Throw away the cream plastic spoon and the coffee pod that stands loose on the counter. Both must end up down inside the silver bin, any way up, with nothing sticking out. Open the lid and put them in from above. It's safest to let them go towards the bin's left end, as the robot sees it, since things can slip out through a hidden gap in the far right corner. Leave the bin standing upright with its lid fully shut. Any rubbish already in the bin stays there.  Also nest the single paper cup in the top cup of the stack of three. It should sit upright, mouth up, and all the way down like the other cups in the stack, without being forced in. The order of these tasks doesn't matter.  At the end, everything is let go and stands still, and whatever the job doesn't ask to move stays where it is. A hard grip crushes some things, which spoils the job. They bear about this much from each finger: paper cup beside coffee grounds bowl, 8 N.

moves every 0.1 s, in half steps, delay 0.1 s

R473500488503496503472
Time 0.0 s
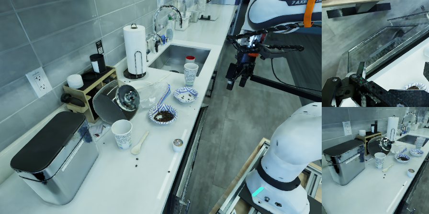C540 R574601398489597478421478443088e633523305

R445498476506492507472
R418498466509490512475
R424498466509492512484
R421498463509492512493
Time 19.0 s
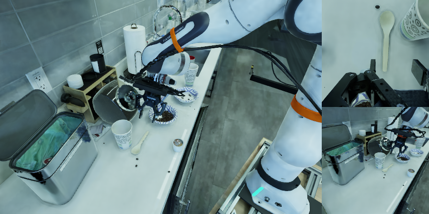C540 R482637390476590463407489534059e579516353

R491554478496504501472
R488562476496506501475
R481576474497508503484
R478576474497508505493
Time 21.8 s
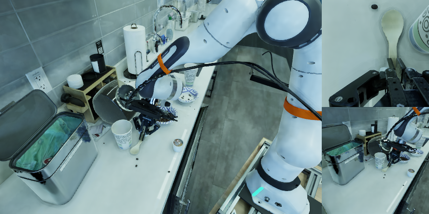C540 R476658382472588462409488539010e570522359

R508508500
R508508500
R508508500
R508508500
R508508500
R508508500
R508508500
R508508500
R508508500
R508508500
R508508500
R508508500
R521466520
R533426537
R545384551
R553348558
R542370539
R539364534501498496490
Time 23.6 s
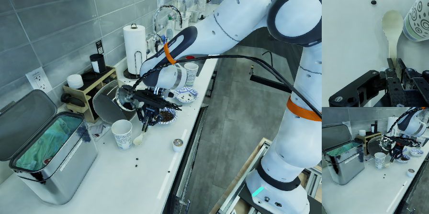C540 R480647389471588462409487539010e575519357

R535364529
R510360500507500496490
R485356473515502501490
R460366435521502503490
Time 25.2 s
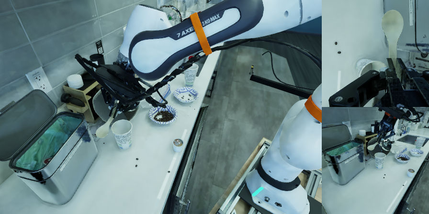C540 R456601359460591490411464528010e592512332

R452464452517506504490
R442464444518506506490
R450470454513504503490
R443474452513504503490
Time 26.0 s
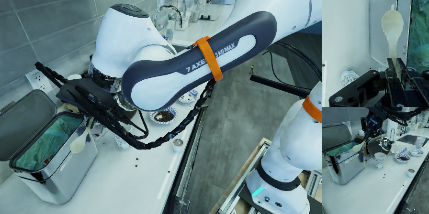C540 R444595341455589504413455521010e588512331

R418478474509506504490
R411478478509506504490
R399484489505506503490
R392488505502506501490
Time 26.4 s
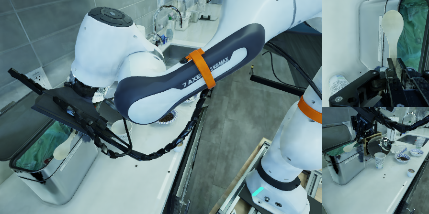C540 R433593335452587509415451518010e580514336

R405490516501506498490
R402496527499508496490
R399500532499508496490
R419498529499508496490
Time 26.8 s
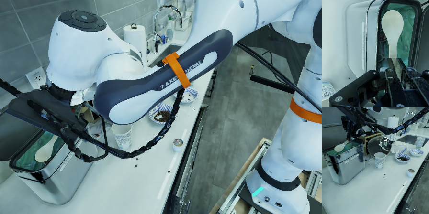C540 R421594336452587509414451517010e569519342

R437516527500508492490
R453532525499508488490
R468524522500508490490
R476524520500508490490
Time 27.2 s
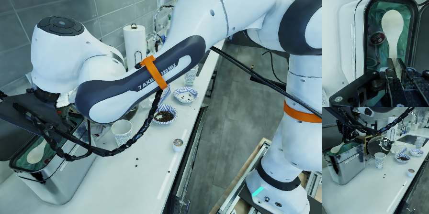C540 R415599337455589507413454518011e561523346

R482522521502508489490
R487520522504508489490
R489508523504508491490
R489506523503508493490
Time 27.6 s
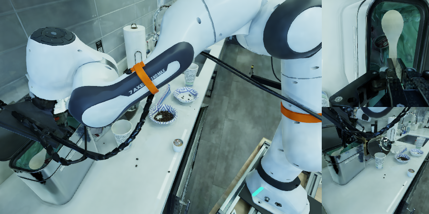C540 R414606336460591506410459518011e556526348

R489502525503508493490
R491502525504508493490
R491502525504508493490
R491502523505508495490
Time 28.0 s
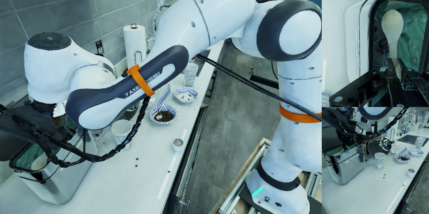C540 R413609336462593505409462519011e554528349

R491502525505508495490
R491500525505508495490
R492494527503508497518
R491488525503508497518
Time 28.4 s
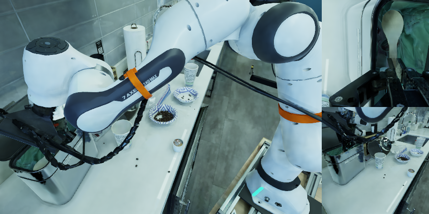C540 R413612336464593505409464519011e553529349

R492484527506508499518
R493482524506508499509
R493482524506508499500
R495482524506508499500
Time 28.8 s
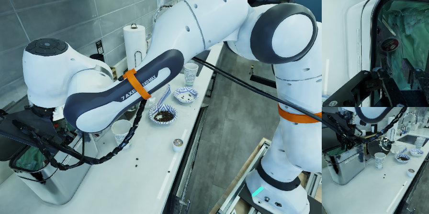C540 R413612336464593505409464519029e552530349

R495484522504506499500
R495490514
R497496507
hold
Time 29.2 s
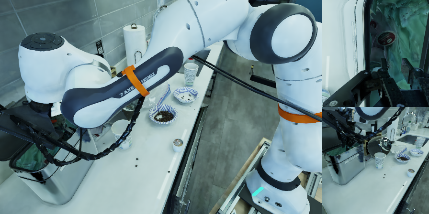C540 R412609339465593508409464521028e552530349

hold
hold
hold
hold
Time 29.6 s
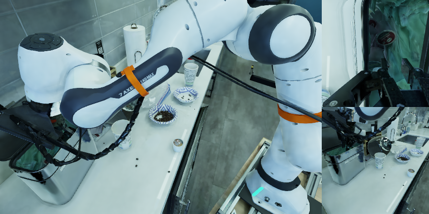C540 R412610339465593508409464521028e552530349

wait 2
R512466497503500512500
R521432495505500523500
R553426488509492521500
R589434487511488512500
R612454488511484504500
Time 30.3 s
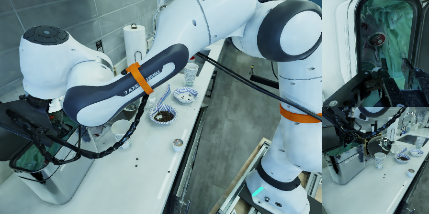C540 R413601337457590509412456518028e558526347

R625474489511480495540
R630490492510476491540
R632500494510474489540
R604506498508480492533
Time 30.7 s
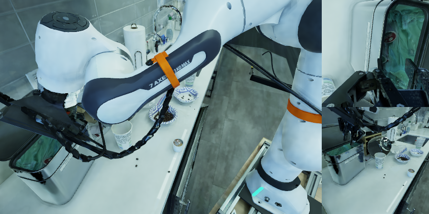C540 R427597334460591508409459508048e569518342

R605512510508480492525
R607520520510476489516
R616526528509474488508
R595520527508480490500
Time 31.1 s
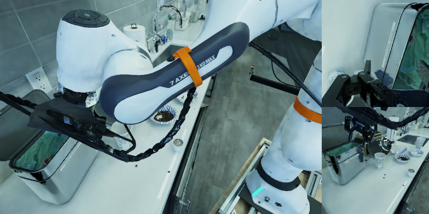C540 R439599334464593507407464496073e579515337

R595522535508480490500
R598526541508478490500
R606532549507476488500
R590526543506482490500
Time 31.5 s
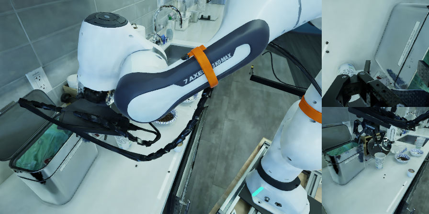C540 R449602338468595506406470486073e586513333

R594526542506480490500
R598528541506478488500
R607532545506476488500
R589526537504480491500
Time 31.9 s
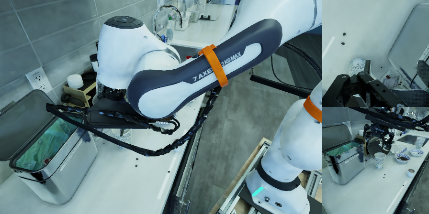C540 R460606343474596505406476476073e591512330

R590526534504480491500
R594528533504478491500
R603532537504474489500
R587524531502480491500
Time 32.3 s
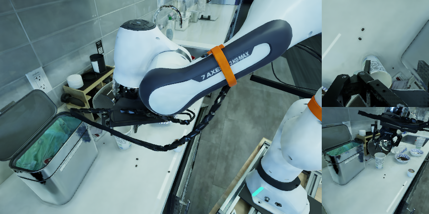C540 R468609348478597505408481467073e596511327

R590526532502480491500
R592528532502478491500
R600532534502474489500
R584526527500478492500
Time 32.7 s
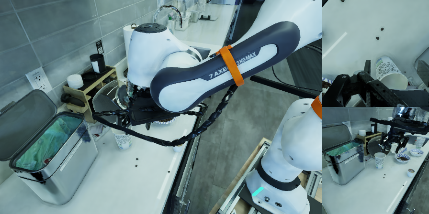C540 R480614354484599504411487456073e601511326

R586528527498478492500
R589530528498476492500
R598536533498474492500
R582528524499480494500
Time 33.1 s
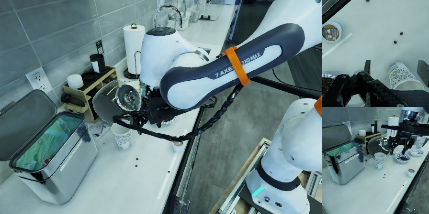C540 R490618359489599503416492447073e605512325

R584530524499478494500
R588532525498476492500
R593536528498474492500
R580530524499480494500
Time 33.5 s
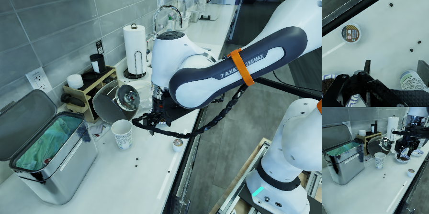C540 R500623363494600501421496438073e608512324

R573528522499482494500
R566524519499482496500
R560522519501482496500
R556520518501484496500
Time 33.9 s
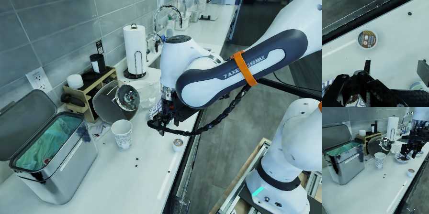C540 R508627366497600500426498433073e610512324

R551516517501486498500
R544512514501488498500
R542510515501490498500
R540510513501492498500
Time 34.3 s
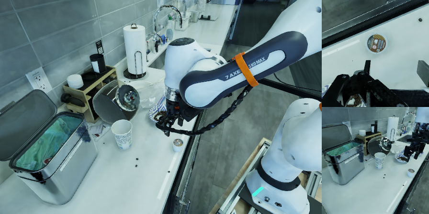C540 R512629368499600499429499429073e611512324

R538510514501492498500
R538510514502492500500
R534508513502492500500
R529506510502494500500
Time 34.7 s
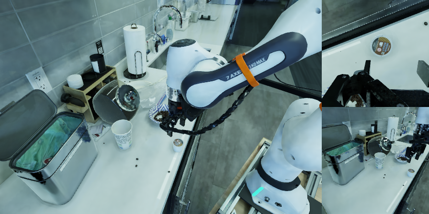C540 R514630369500600499431499428073e612512324

R525502509
R522502507
R522502507
R522502507
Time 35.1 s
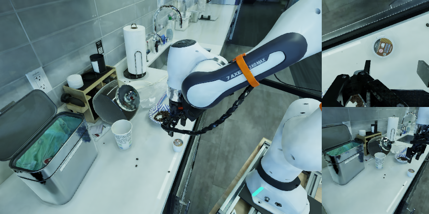C540 R515631369501600499432500427073e612512324

R520500508
R514500507
R507498504
hold
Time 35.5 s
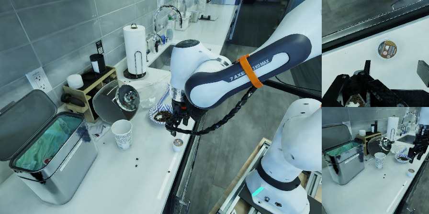C540 R517631370501600499432500426073e614512323

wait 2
R496502499
R496502499
R496502499
R496502499
R496502499
R496502499
R496502499
R496532499
R496562499
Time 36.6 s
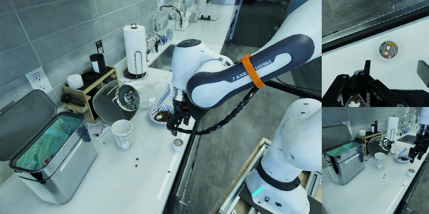C540 R518631370500600500433500426073e613512323

R496566499
R498580500
R498580500
R499568502
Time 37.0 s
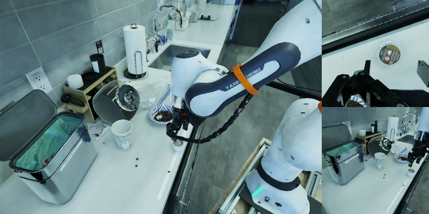C540 R517641369500600499433500426073e608512326

R499564502
R499554502
R499548502
R499542502
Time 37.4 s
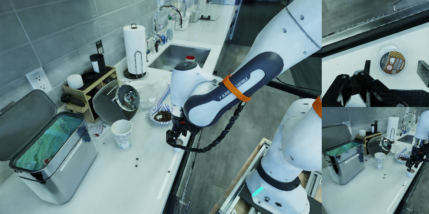C540 R517649369501600499433500425073e602511330

R499532502
R499526502
R499522502
R499522502
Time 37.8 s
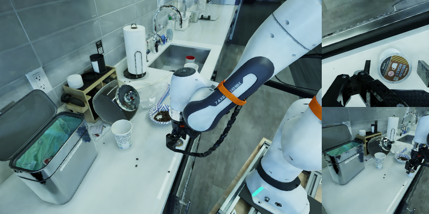C540 R517653369501600499434500425073e598511333

R500524502
R500524502
R500518502
R500512502
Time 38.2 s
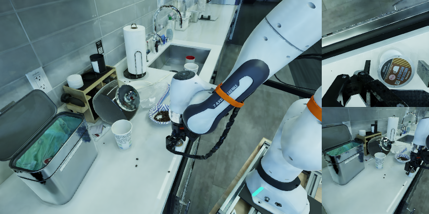C540 R517656369501600499434500425073e595511334

R500506502502504501460
R500502502502504501460
R500502502502504501460
R502500500502502501460
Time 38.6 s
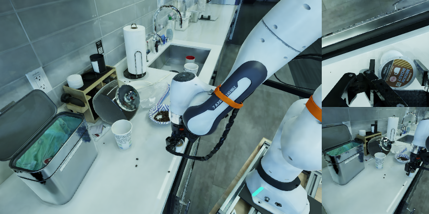C540 R517657370500600499433500426052e594511335

R502500500500502502469
R504500499500500500471
R504500499500500500471
R504500499500500500471
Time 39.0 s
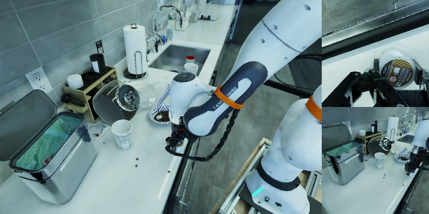C540 R517657370500600500433500426050e595511335

R504500499
R504500499
R504500499
R504500499
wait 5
R493454496500498500490
R486408491500494502490
R453378476502484510490
R419358459504474518490
